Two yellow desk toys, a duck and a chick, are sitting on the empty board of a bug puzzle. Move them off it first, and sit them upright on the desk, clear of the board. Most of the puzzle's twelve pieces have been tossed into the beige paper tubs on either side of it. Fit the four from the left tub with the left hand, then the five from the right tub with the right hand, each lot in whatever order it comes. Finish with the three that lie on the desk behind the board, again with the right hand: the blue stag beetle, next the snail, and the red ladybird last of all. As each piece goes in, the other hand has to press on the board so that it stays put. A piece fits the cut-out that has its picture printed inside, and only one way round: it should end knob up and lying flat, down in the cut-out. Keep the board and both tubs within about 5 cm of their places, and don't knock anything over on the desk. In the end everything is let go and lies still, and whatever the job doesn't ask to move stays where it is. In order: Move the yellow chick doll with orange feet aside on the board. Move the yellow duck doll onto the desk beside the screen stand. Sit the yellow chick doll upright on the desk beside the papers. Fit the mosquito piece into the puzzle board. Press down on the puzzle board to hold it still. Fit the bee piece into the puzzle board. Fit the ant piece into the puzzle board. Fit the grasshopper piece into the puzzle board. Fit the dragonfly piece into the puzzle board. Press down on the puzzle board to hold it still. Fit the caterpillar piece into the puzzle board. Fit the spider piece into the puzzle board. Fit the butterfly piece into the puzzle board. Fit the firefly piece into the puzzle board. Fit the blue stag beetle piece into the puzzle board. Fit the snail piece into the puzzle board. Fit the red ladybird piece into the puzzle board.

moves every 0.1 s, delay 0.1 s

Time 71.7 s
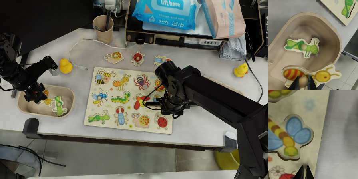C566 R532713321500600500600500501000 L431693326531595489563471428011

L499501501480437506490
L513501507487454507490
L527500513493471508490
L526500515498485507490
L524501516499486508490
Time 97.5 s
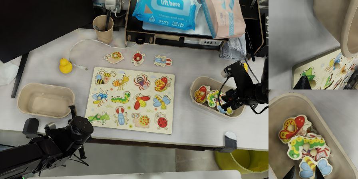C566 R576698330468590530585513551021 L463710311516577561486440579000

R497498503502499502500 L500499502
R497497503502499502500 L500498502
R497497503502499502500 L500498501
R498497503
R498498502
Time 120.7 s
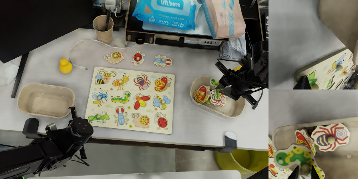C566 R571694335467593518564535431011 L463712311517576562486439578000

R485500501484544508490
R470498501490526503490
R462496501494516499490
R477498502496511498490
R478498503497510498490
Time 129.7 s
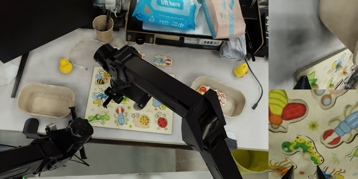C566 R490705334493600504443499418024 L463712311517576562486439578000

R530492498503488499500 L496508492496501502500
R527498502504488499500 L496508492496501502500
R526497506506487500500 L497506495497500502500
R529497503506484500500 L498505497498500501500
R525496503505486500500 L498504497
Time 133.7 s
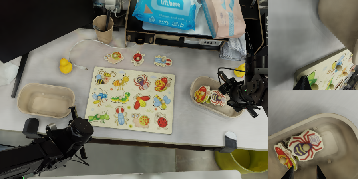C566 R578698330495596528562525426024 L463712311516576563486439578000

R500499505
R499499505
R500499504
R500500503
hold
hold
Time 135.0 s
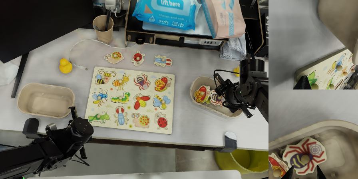C566 R577706333495595529563526427024 L463712311516576563486439578000

R498514502
R499507500
R499503500
R499503499
R499502498498501501493
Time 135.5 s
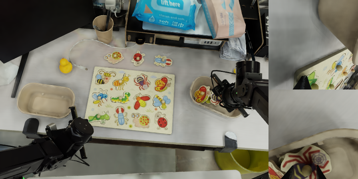C566 R576710334494595530563527427024 L463712311516576563486439578000

R500501497499501501493
R500501497499501500478
R500500498499500500481
R500499499499500500489
R500499498499500500489
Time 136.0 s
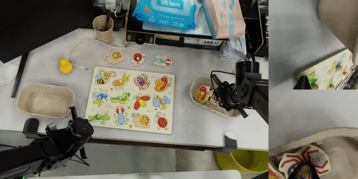C566 R576710334494595529562526427011 L463712311516576563486439578000

R501495495500500500489
R501490491
R501482489
R501476488
R501468493
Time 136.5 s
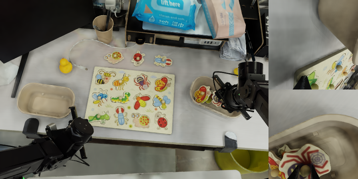C566 R576705331494595530562527426011 L463712311516576563486439578000

R500462497
R500476498
R500492497
R500501497
hold
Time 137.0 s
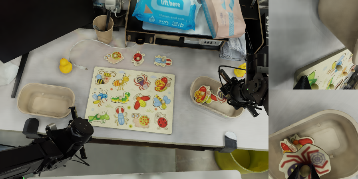C566 R576694330494595529562527426011 L463712311516576563486439578000

hold
hold
R485500504498504501490
R471500508496508501490
R466500510495511501490
R469500509495513500490
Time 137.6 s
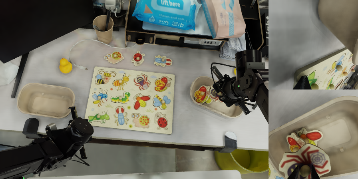C566 R569694332494596527559525423011 L463712311516576563486439578000

R468500509495514500490
R469500508495514500490
R469501508495514500490
R468501508495514499490
R469501508495513499490
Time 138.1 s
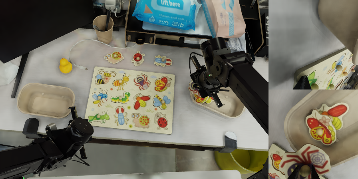C566 R553694337497598520544520412011 L463712311516576563486439578000

R469500508495514499490
R469500508495514498490
R470501507495513498490
R470503506495513498490
R469504507495514498490
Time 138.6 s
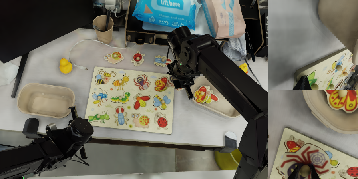C566 R536694343500599513528513405011 L463712311516576563486439578000

R470504506496513497490
R471508506496513497490
R471511506496513497490
R473512506496512497490
R476514505496511497490 L500502499
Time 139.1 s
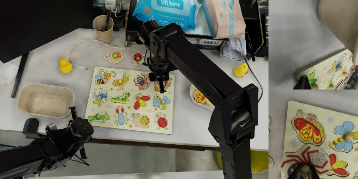C566 R520698348503600507510506401011 L463712311516576563486439578000

R482515503496509497490 L499503497499500500500
R486514502497508497490 L499504497
R488510501498506497490 L498504496498500501500
R492507500499505498490 L498504496
R497508499499503498490 L497506495497501501500
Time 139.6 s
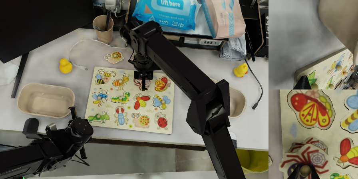C566 R510704350505600502499502400011 L463712312517576563485439578000

R500508499 L496506494497501502500
R500508499 L497507494496501502500
R500509500 L496508493496501502500
R500510500 L496508492496501502500
R500510500499501499490 L495509492495501502500
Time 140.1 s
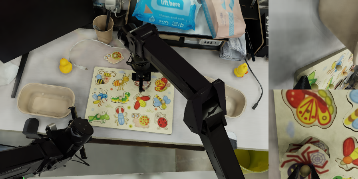C566 R509707350506600502497502400011 L463712312517576563485439578000

R500508499 L495509491495501503500
R500504499 L495509491495501503500
L495509491495501503500
L495509492496501503500
L494509492496501503500
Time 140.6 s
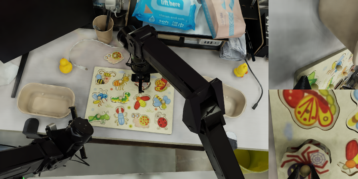C566 R509709351506600501497501400011 L463712312517576563485439578000

L495509492496501502500
L495509492496501502500
L495509491495501503500
L495509491495501503500
L495509491495501503500
L495509492496501502500
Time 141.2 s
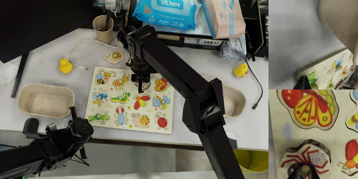C566 R509710350506600501496501400011 L463712312517576563485439578000

L495509492496501502500
L495509492495501503500
L495509491495501503500
L495509491495501502500
L495509491496501502500
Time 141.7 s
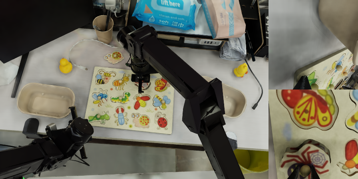C566 R509710350506600501497501400011 L463712312517576563485439578000

L495509491496501503500
L495509492495501503500
L495509492495501503500
L495509491495501502500
L495509491496501502500
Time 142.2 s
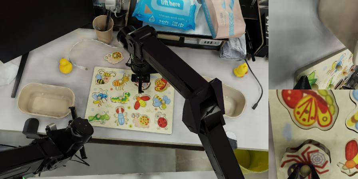C566 R509710350507600501497501400011 L463712312517576563485439578000

R500503499 L495509491496501502500
R500505499 L495509492495501503500
R503504499 L495509492495501503500
R505501500 L495509491495501503500
R504499500 L495509491496501502500
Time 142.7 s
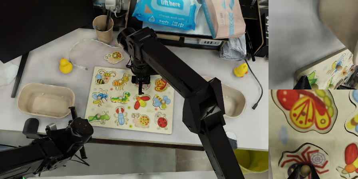C566 R510711350507600500497501400011 L463712312517576563485439578000

R503499500 L495509491496501502500
R503501500500501500509 L495509492495501503500
R503503500 L495509492495501503500
R501504500 L495509491495501503500
R500505499 L495509491496501502500
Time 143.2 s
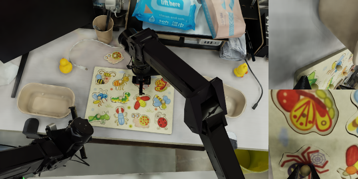C566 R510712350506600501496501400012 L463712311517576563485439578000

R501505499 L495509491496501502500
R501504499 L495509492495501503500
R500501500499500499514 L495509492495501503500
R500500500 L495509491495501503500
R500500499500500500496 L495509491496501502500
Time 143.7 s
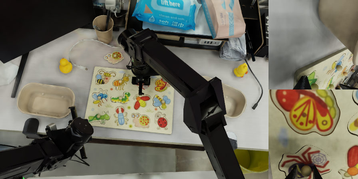C566 R510712350507600501496501400020 L463712311517576563485439578000

R500500499500500500491 L495509492496501502500
R500500500500500500495 L495509492495501503500
L495509492495501503500
L495509491495501503500
L495509491496501502500
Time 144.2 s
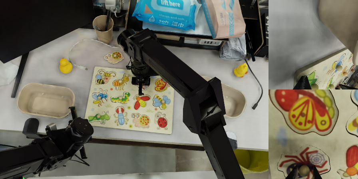C566 R510712350507600501496501400016 L463712311517576563485439578000

L495509491496501502500
L495509492496501503500
L495509492495501503500
L495509492495501503500
L495509491495501502500
